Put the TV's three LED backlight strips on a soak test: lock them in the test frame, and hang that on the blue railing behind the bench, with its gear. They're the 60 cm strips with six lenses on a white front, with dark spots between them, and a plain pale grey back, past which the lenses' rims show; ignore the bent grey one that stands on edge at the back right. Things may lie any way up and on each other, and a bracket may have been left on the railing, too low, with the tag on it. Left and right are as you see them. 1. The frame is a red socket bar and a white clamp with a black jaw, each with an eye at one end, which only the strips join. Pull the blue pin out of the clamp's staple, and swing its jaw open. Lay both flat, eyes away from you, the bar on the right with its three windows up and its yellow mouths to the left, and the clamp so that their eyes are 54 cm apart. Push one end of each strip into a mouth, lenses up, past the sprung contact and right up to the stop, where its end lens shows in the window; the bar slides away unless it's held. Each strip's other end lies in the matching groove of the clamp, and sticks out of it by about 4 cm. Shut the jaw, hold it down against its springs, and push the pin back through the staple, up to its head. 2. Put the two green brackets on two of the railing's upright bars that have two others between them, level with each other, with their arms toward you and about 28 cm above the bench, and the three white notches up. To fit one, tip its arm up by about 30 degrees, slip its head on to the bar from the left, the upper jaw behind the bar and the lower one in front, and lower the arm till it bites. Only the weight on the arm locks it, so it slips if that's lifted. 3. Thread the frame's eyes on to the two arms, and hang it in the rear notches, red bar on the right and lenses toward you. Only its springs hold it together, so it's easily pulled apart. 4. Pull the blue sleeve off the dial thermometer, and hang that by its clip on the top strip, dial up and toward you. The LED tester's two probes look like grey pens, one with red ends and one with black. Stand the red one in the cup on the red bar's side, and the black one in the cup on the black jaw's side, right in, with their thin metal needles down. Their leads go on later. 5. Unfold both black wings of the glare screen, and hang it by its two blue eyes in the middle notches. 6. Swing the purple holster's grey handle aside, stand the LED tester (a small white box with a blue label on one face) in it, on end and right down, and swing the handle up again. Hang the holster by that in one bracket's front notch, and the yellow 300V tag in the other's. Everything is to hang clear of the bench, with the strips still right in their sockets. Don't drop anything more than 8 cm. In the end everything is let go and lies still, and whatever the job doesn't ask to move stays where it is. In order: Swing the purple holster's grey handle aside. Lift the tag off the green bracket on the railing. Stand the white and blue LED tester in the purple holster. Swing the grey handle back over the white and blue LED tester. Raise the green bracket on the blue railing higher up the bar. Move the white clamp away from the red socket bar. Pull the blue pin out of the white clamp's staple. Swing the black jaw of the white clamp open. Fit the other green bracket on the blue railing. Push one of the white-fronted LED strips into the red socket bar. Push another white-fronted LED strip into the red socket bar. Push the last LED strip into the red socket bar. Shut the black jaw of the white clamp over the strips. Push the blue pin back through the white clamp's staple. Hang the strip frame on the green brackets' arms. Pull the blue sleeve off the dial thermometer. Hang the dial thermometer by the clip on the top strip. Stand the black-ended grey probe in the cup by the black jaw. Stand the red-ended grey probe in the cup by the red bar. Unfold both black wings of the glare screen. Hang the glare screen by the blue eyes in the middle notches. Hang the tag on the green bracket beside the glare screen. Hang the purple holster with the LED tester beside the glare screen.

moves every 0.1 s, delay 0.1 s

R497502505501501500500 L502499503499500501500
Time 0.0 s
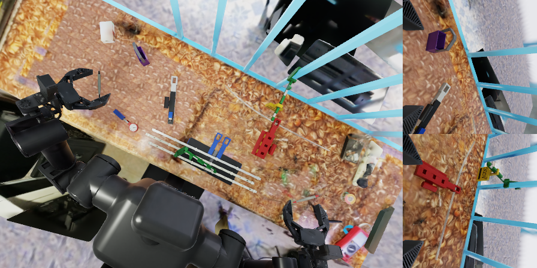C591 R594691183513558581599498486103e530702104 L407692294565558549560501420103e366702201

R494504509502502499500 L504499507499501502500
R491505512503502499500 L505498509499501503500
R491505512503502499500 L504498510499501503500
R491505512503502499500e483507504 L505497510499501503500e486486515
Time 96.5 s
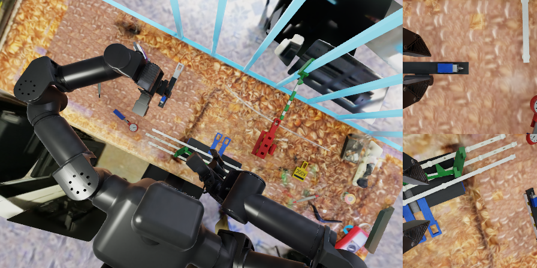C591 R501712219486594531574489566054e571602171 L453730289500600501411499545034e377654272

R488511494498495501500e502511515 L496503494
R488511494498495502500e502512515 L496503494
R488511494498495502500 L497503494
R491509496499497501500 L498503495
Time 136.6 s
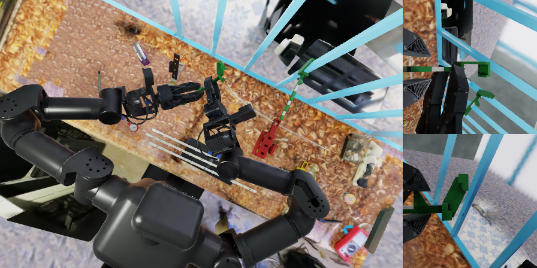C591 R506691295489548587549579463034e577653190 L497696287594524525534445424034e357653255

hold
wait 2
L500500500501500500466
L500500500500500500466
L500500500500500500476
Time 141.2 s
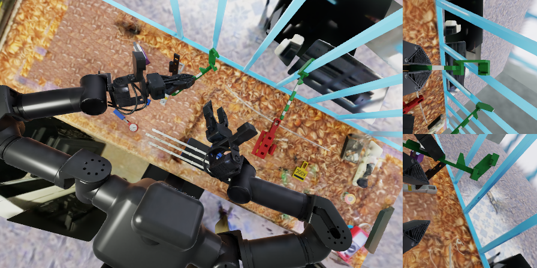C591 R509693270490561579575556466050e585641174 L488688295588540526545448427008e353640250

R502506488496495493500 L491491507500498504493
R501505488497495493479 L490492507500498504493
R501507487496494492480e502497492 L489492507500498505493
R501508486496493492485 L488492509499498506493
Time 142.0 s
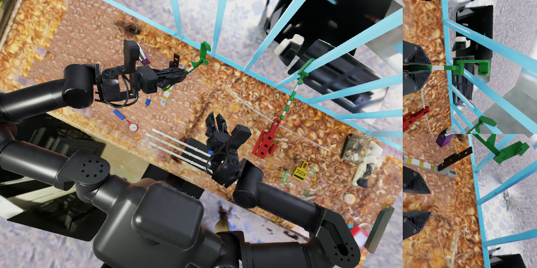C591 R510698261491570571589538474025e586637169 L481684299581552529555453431008e352635247

R502506490497495494500 L491494507500498504493
R503505491497495494500 L491496507500498504493
R502508488496493493500 L490498505499498505493
R502508488496492492500 L488494509499497506493
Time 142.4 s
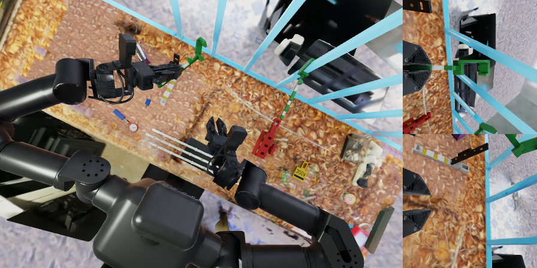C591 R510701256491575566595527482022e586634167 L476681302576558531560457433008e352633246

R502506491497495494500 L492495506499498504493
R502506491496495495500 L493494507500499503493
R501508488495492493500 L490496506499498505493
R502508488496491492500 L489494509499497506493
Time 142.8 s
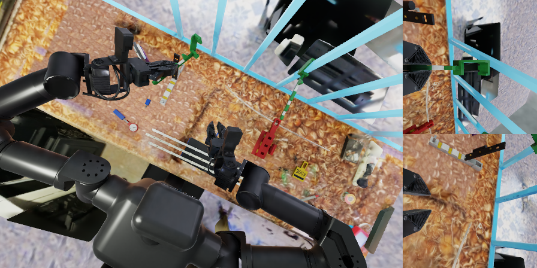C591 R511704252492579561598518490022e586631166 L472679305570564532565460435008e353633247

R502506492497494495500 L494496506500499504493
R502506491496494495500 L494496506500499503493
R502508489496492494500 L490497506499498505493
R501508488496491493500e499497502 L489495508499497505493
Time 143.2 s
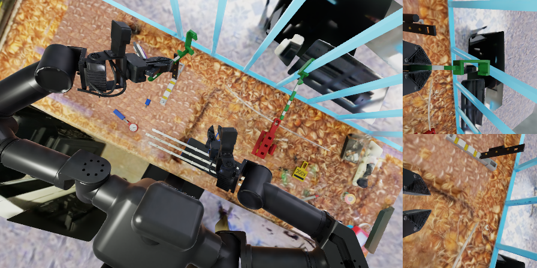C591 R511706248492582556599511498022e585629166 L469678307566568533569464437008e353635249

R501506491497495495500 L494496506499499503493
R500506492496494496500 L494497505499499503493
R501509488495492495500 L492496507499498505493
R502508488496491494500 L490495508499497505493
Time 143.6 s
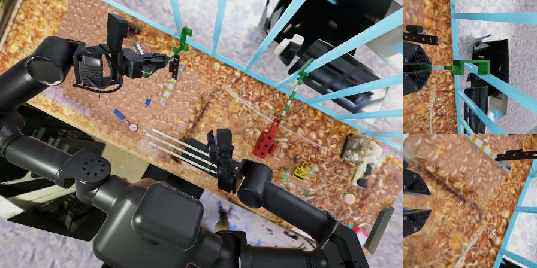C591 R511709244493586551600504508022e585627167 L465677309560573534573469439008e355638252

R501506491497493496500 L496496505e507515510
R501506492496493495500 L494497505499499503493
R502508490496492494500 L492492508500498505493e515528519
R502510488495491494500 L493489510501498504493e518528520
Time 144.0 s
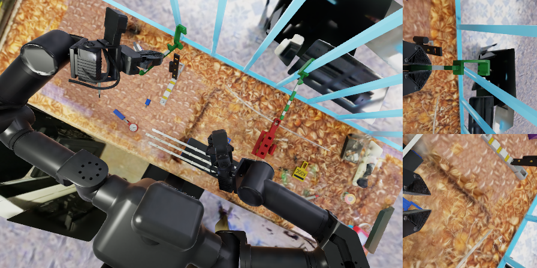C591 R512712240494589545598496520022e583625169 L460674313552577536578475442008e359645257

R502507491496494496500 L497501503498499502493
R501506492497493496500 L496501504498499503493
R501509489496491496500 L492497507499498505493
R502510488495490495500 L492494509500498505493
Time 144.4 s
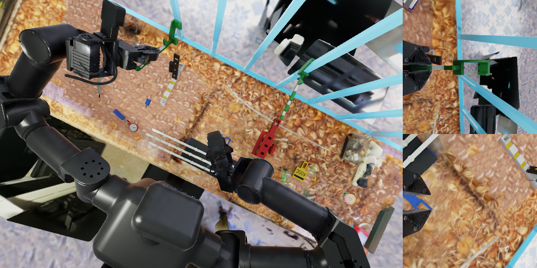C591 R512715236494592540595492531022e582623171 L457674315546581535581478445008e363651262

R502507492496494496500 L496494506500499503493e504494505
R502507492496493496500 L495495507500499503493e503491504
R502509488495491496500 L490494510500497505493
R502510488495490495500 L490493510500497505493
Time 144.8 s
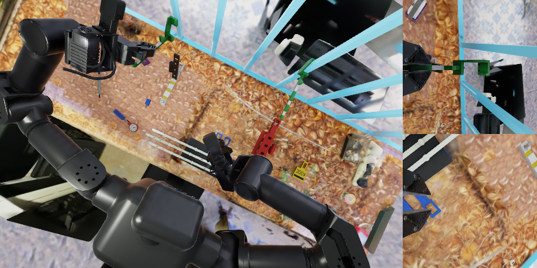C591 R512718232495594534591490541022e581622174 L454673318541584536583482447008e366651264

R502507492497493497500 L495496506500499503493
R502507492497493497500 L495496507500499503493
R502509489495492496500 L492497509500498505493e505490504
R501511487495490496500 L492497510500497505493e504485504
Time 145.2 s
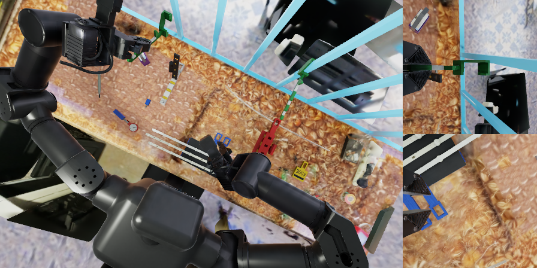C591 R513721229496596529585488551022e580621176 L451672321535586537585487449008e369650267

R501508491496492497500 L493494509501498504493
R501508490496493498500 L493493510501498504493
R502510490496492497500 L494495511500498505493
R502511488495491497500 L493493513501497505493
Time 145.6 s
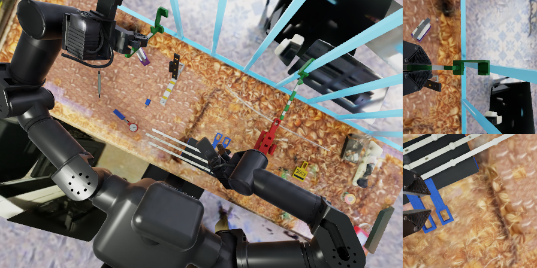C591 R513724225497597523577488563022e578620180 L448672325526589537588494452008e371645269

R501509489495492497500 L494492512501498504493
R501509490496493498500 L497494513501499503493
R501510490496492498500 L500495514501499502493
R501511489495491498500 L502497515500499502493
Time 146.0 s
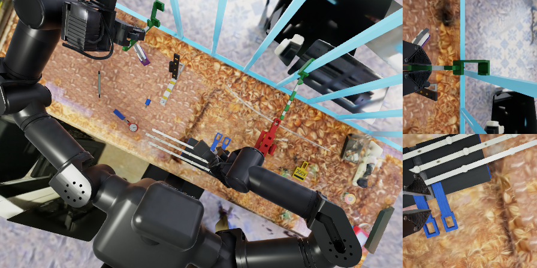C591 R514728221498599517569490572022e577621183 L446669330522590538589498454008e374640270

R501511489495491498500 L502498515500499503493
R500507494497495499500 L501498509
R500507493497495499500 L504498508
R501509492496493498500 L505500511
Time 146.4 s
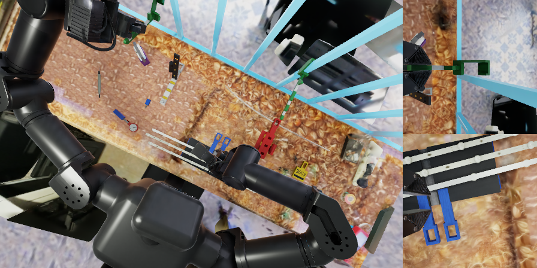C591 R514731218498599512562492578022e576623186 L447669334519590538589500455008e377637272

R501511490496493498500 L507501511e508488503
R500510492497493499500 L507501510e506486501
R500509491496494499500 L504496510
R500505493497496499500 L503497506
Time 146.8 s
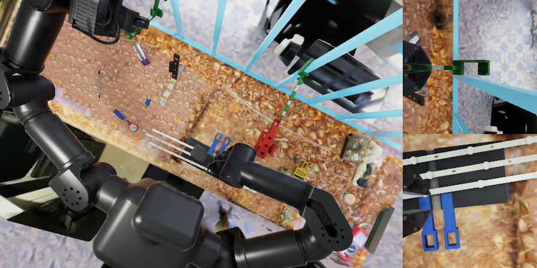C591 R514735215499600507554494584022e575624189 L449669338519590538589500455008e380634274

R501506497499497499500 L502500504
R501507497499497500500 L502501504e502490499
R500508494497497500500 L503501505e502488498
R501508494498498499500 L501497506
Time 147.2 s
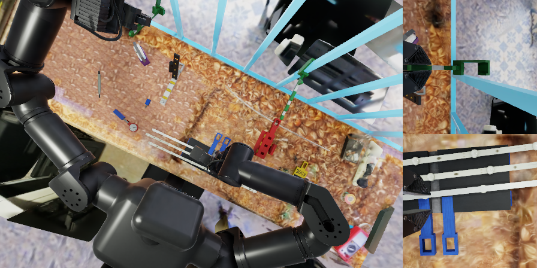C591 R514737214499600505550496586022e574626190 L451670340519590538589500455008e382632274

R501507495498498499500 L501497505
R501506495498497500500 L501500503
R501506496 L501501503
R501505496499498499500 L502501503e501490498
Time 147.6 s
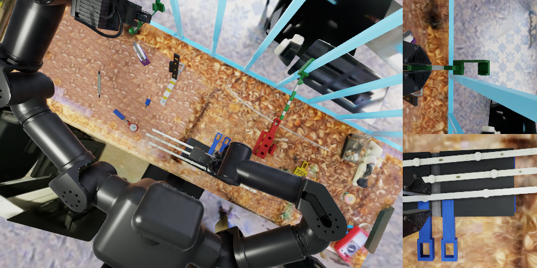C591 R514739213499600504548497588022e574628192 L451669342519590539589500455008e383629274

R501505496 L502501502e500489497
R501505496499498500500 L499497503
R501505496 L500498503
R501504496498499499500e498499503 L501501503
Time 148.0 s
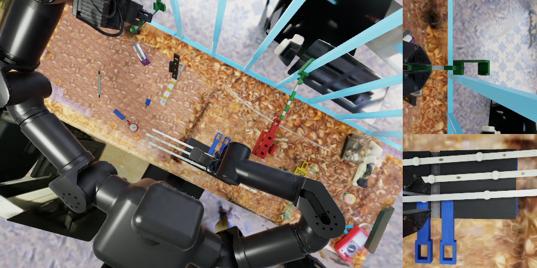C591 R514741213499600503546498589022e574629192 L452669343519590539589500455008e384627274

R500503496e497499504 L501501502
R500502498 L501501501
R501503498499499500500 L500501501
R501503498 L500502502e500494498
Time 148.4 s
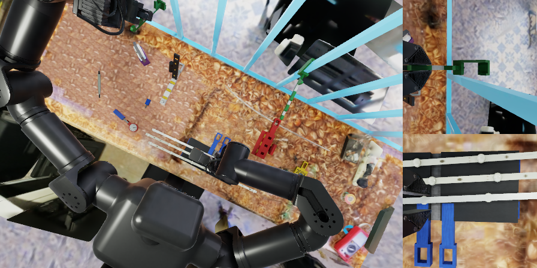C591 R514742212500600502545499589022e573629193 L452669343519590539589500455008e385626274

R501503497 L501502502e500493498
R501503497499499500500 L500498503
R501504497 L500498502
R501503497499498499500 L500500502
